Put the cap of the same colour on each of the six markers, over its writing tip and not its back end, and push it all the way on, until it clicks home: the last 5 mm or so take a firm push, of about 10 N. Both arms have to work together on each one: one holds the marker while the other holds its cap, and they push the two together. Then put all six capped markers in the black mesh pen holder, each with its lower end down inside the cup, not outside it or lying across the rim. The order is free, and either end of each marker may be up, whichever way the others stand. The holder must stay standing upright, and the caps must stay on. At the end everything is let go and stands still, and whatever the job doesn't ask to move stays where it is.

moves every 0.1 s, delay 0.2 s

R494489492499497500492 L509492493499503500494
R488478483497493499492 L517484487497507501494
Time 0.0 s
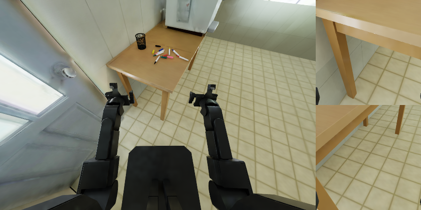C561 R563615337501537593600503498099e573611216 L447611336498535594600501502099e439611215

R481458473498489498480 L528470478497511502483
R478450466498487497484 L535464473496513503486
R475443464500485498478 L537458471497514502481
R475442464499485498486 L538456471497514502487
R476443463499486497478 L537456471497514502481
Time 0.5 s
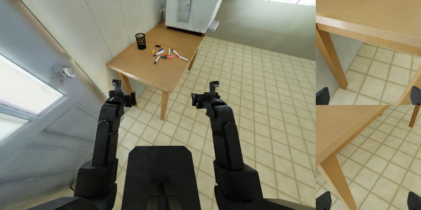C561 R556603326487547587599502514070e578610214 L459602328511544589599501487076e438611215

R474441464500485498485 L538454473498515501487
R475441468501486498478 L537451476500514502481
R478442471503487498486 L538450476500514501487
R481456477503490499489 L539453475499514500481
R488468484503493499500e526490533 L537454478500513500488
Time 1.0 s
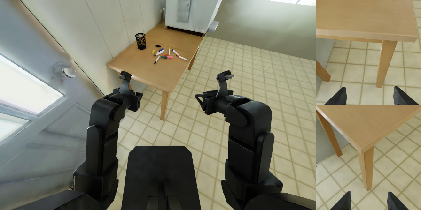C561 R542577305465557574591502541027e586608221 L480583311532557575592500460039e434608228

R493483491502496500500e530488522 L528464484501510499492e416452603
R498492496503497496500 L512480488505511510500
R497497498 L506492493503506507500
R498496499e502499502 L508496494503505504500
R499496499e502499502 L501500497e502502498
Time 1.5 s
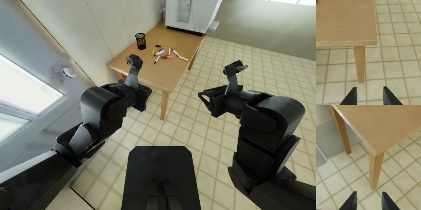C561 R540570302462557573589500546024e594605231 L492569304543558569585499447025e415594260

R499496499
R500497500
R500498500
hold
hold
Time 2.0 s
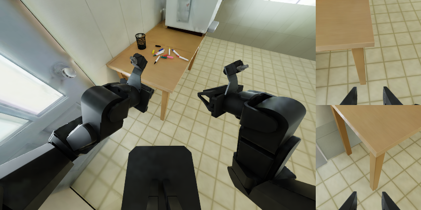C561 R540570301462556573589500546024e594605232 L492569304543558569585500447025e413590265

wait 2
B503496503
B505492506
B508488508
B510484509
B511483509
B511483509
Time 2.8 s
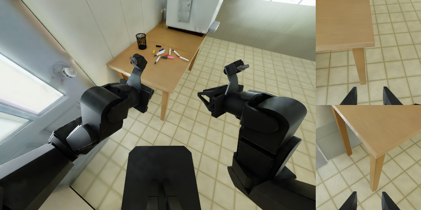C560 R539567301461556573589500546024e594602232 L492566303543558569585500447025e413588265

B511483510
B511483510
B511483510
B512483510
B512483510
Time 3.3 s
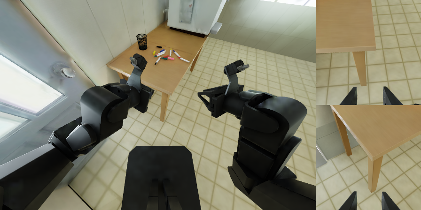C560 R540566300462556573589500546024e594602230 L493566302544558569585500447025e414587264

B512483510
B511483510
B511483510
B511483510
B511483510
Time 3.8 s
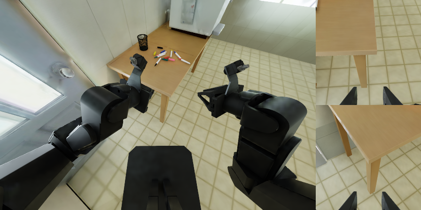C560 R543568305462556574589500546024e597603235 L496567307544558569585500447025e417589269

B511483510
B511483510
B511483510
B511483510
B511483510
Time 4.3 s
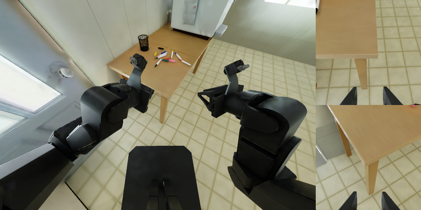C561 R544569304463556574589500545024e597604234 L497568307545558568584500445025e417590271

B511483510
B511484510
B511484510
B511484510
B511483510
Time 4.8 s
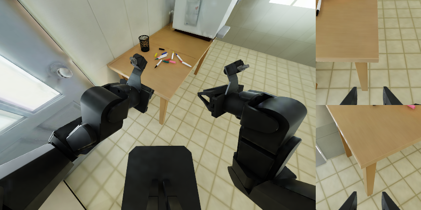C560 R543566301463556574589500545024e596602230 L496566303544558569584500446025e416587266

B511483510
B511483510
B511483510
B511483510
B511483510
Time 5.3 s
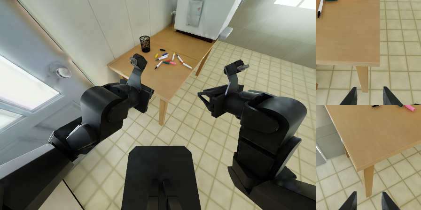C561 R541567301462556573589500546024e595603231 L494567303544558569585500447025e415588265

B511483510
B512483510
B512483510
B511483509
B511483509
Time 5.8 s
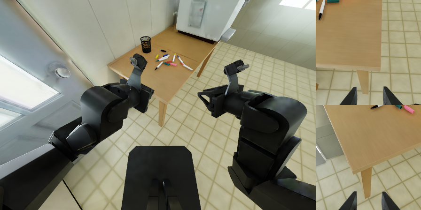C560 R542566302461556573588500547024e596602233 L495566304543558569585500448025e416587265

B511483510
B511483510
B511483510
B511483510
B511483510
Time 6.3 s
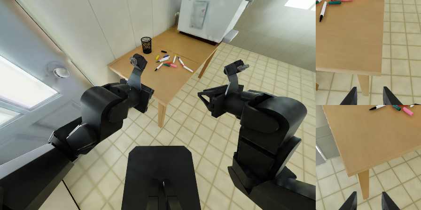C560 R541567301462556574589500545024e594603231 L494567304544558569584500446025e414588266

B511483510
B511483510
B511483510
B511483510
B511483510
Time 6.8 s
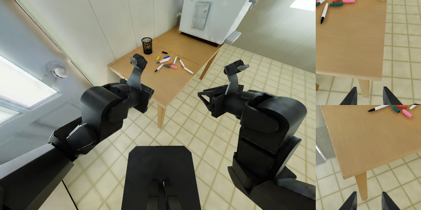C560 R540566303461556573588500547024e595601234 L493565305543558569585500447025e414587266

B511483510
B511483510
B511483510
B511483510
B511483510
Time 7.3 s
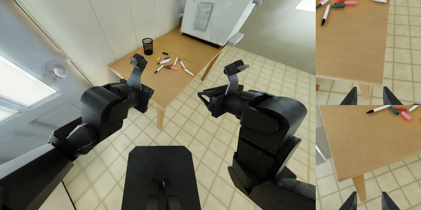C560 R540567303461556573589500547024e595603233 L493567305543558569585500447025e414588266

B511483510
B511483510
B511483510
B511483509
B511483509
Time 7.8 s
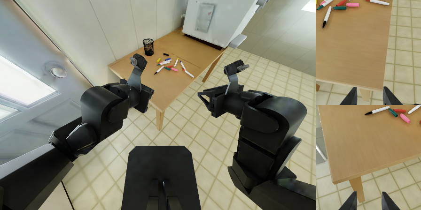C561 R541567300461556573588500547024e596603231 L494567302543558569585500448025e415588263

B511483510
B511483510
B511483510
B511483510
B511483510
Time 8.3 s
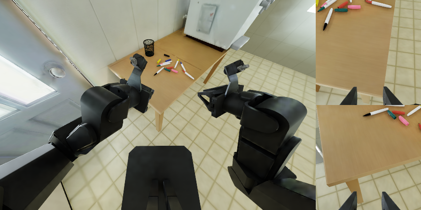C560 R541565301462556574589500545024e594600231 L494564304544558569584500446025e414586267

B511483510
B511483510
B511483510
B511483510
B511483510
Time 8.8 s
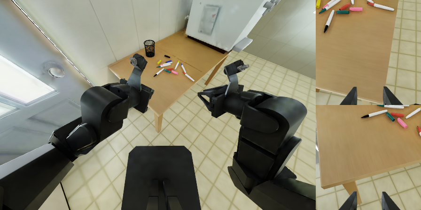C560 R542565302462556574589500546024e595601232 L495565304544558569584500446025e415586266

B511483510
B511483510
B511483510
B511483510
B511483510
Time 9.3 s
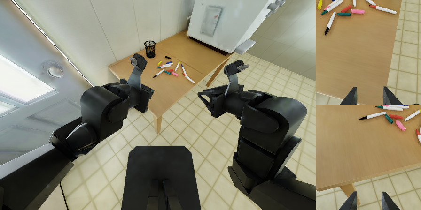C560 R540563301462556574589500545024e594599231 L493562304544558569584500446025e413584266

B511483510
B510483510
B510483510
B510483510
B511483509
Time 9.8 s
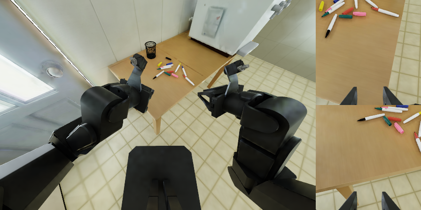C560 R538566299461556573588500547024e592602230 L491565302543558569585500447025e412587263

B511483510
B511483510
B511483510
B511483510
B511483510
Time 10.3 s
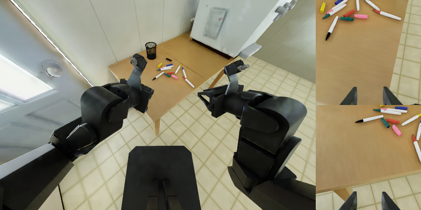C560 R541568302462556573589500546024e595603233 L494567304544558569585500447025e415589266

B511483510
B511483510
B511483510
B511483510
B511483510
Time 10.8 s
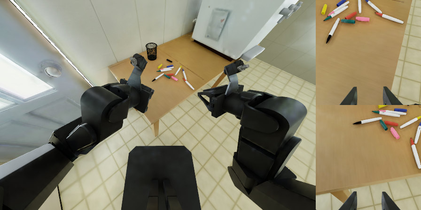C560 R544563304462556574589500546024e598598234 L497562307544558569584500446025e418584269

B511483510
B510483510
B510483510
B510483510
B511483510
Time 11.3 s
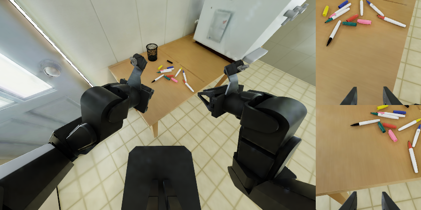C560 R541566303462556574589500546024e595602233 L494565305544558569585500447025e415587267

B511483509
B511483509
B511483510
B511482510
B511482510
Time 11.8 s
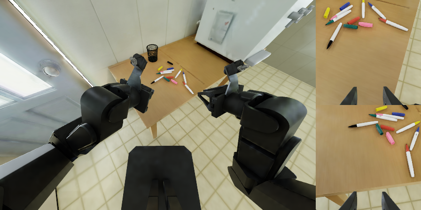C560 R541567302461556573589500546024e595602232 L494566304543558569585500447025e415588265

B511482510
B511483510
B511483510
B511483510
B510483510
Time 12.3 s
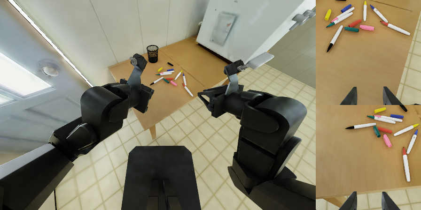C560 R540562299461556573589500546024e594598230 L493562301543558569585500447025e414583262

B510483510
B510483510
B511483510
B511483510
B511483510
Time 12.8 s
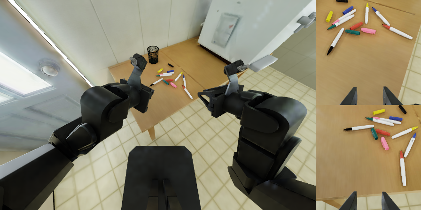C560 R542567301462556574589500546024e595603231 L495566304544558569584500446025e415588266

B511483510
B511483510
B511483509
B510483509
B510483510
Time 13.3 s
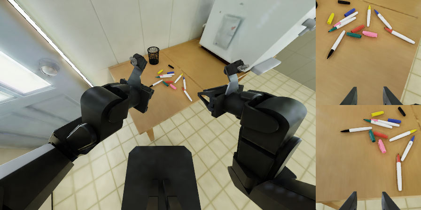C560 R542567299462556574589500545024e595603229 L495566301544558569584500446025e415588264

B510483510
B511483510
B511483510
B511482510
B511482510
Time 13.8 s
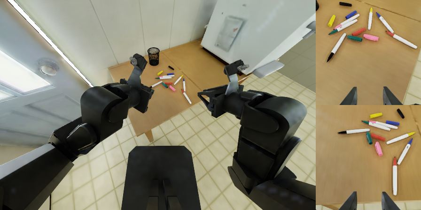C560 R540565302462556573589500546024e595601232 L493565304543558569585500447025e414586266

B511482510
B511483510
B510483510
B510483510
B510483510
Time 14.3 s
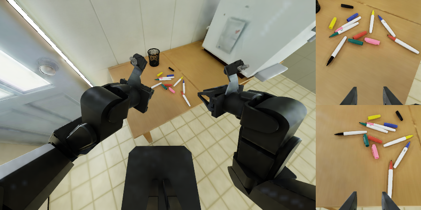C560 R540565302461556573588500547024e595600233 L493564304543558569585500448025e414586265

B511483510
B511483510
B511483510
B511483510
B508487507
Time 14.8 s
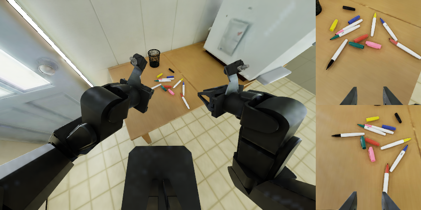C560 R539566303462556574589500546024e593601233 L492565306544558569585500447025e413587268

B505491504
B502495502
hold
hold
hold
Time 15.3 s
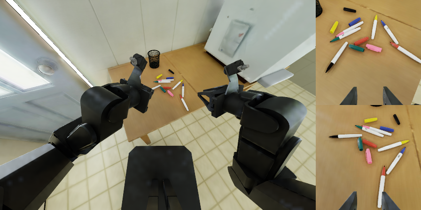C560 R542565301462556574589500546024e595601231 L495564304544558569584500446025e415587264

R500517506495502499509 L500499500508498500505
R501534513490504497508 L500497500517496500505
R501559520482506494500e500500498 L502505493522498501509
R500574523478508493500e498501503 L501503493528497501506
R499578523477507492500 L499509493528497504500
R502575523477508492500 L502512497529499506500
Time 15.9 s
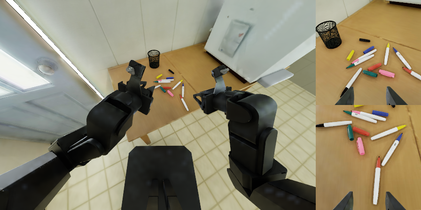C560 R542582308473570566593501537031e594601232 L494558304538523589589518457033e413590256

R499556518483506495500 L501514501529500509500
R498537515489503497500e500498517 L500514503529500510500
R499518508495502498500e508495514 L502513505530502510500
R501507504 L503514507529503512500
R502502501 L503513510530504514500e489489507
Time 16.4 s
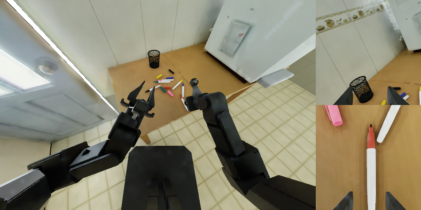C560 R543605315484586549596502528031e591602235 L495555303539473588586544475033e406590244

R501501501 L503508512531505514500e491488514
R501501502e512494508 L501505517532505514500
R501501502e515492510 L501504519532506515500
R502500501 L502508520531507517500
L504510520530508517500
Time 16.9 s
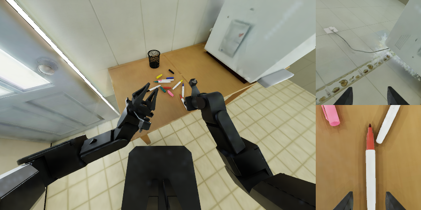C560 R544606316486586548596499528031e594600238 L498556303560437549572569502033e402584251

R498501499 L503513523530508518500
Re512493508 L505516524530508519500
Re515491510 L507520525529509520500
R503499501 L508521526527509519500e514486534
R502499501 L510523526527510520500e518487534
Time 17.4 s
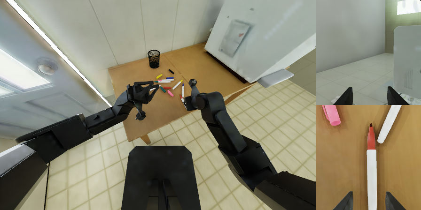C560 R543607315486587547596500529031e597598240 L500562309584446499552579533033e403575267

L509523528526509520500
Re513491510 L507520532526508521500
Re515489511 L508520531525509522500
R502499500 L510522529524509523500
R498500499 L512522529524509523500
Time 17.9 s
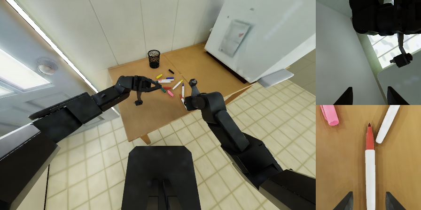C560 R544607316487587548596499528031e601596242 L505575317592491462532572562033e411566284

R498500499 L511519529523509524500
R498500499e511490511 L511518530523508525500
Re514488513 L511517529523508525500
R503498501 L512516529522507525500
L513515528521506526500e531464526
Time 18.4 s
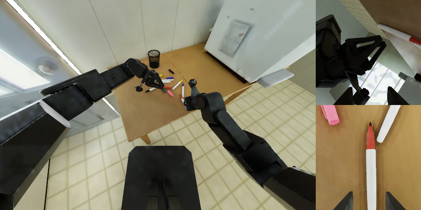C560 R543607316486587547596500528031e604594245 L509590329574551456515551585033e423554299

L513514528521506527500e534462525
Re511489511 L510515529522506529500
Re513488513 L514514527520504528500
R503499501 L514515523518504527500
L513512524518503526500e548474512
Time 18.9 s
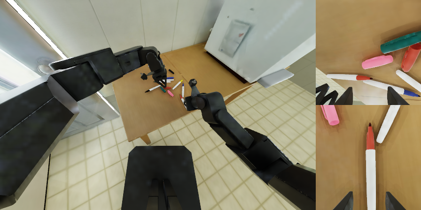C560 R543607316486587548596500528031e606591247 L514602342531593479505520598033e440541309

L509507520514502519500e538475509
Re510489511 L504502516511502514500
Re510489511 L499500511506500507500
R503499501 L498498506
L499495506
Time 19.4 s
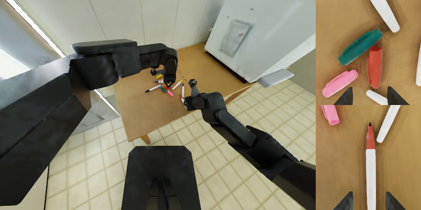C560 R543607316486587548596500528031e609589250 L518608348501600498506502600033e455534313

L499495506
L499495506
L499495505
L500496504
L501498502
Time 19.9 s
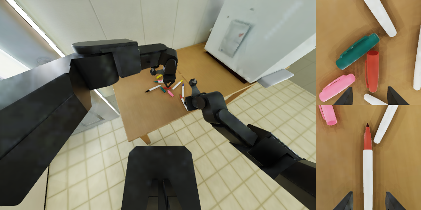C560 R543607316486587548596500528031e610587251 L517607349501600498506501600033e456534313

hold
hold
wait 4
R497508500498499500500 L500510500500499500500
R494515500497498500500 L500519500500498501500
R496519503 L500520499498498500500
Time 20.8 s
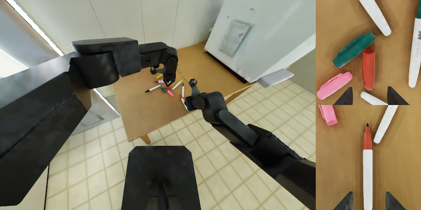C560 R543607315485587547596501529031e610587251 L518607351500600500506500600033e457533313

R498521506e500498505 L500519498
R498519505e501497507 L498516496498499500496e504502500
R501515506 L498512494e502500500
R505512507500502499500 L498509494
R505511507501502498500 L502509494
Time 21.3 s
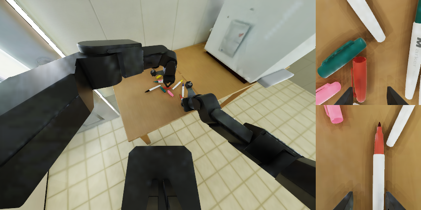C560 R541613318484587547595502530031e610586253 L517613352499600500504500600030e459534313

R504509503e503496504 L502511495
R502507500e504495506 L501513495
R503504501499500499475 L500513496
R503503502499501499475 L500514495
R503504501499501499489 L499513494
